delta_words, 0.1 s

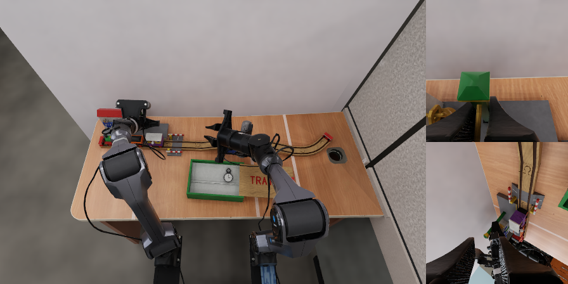R -10 735 466, -65 53 55, -17 60 -78, 24. L -277 839 595, 3 71 71, 100 0 -4, 10. Camera 921, 0 86 50, 100 0 0

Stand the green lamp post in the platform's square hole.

R right 0 open 1 L down 8 tipaway 0 close 10
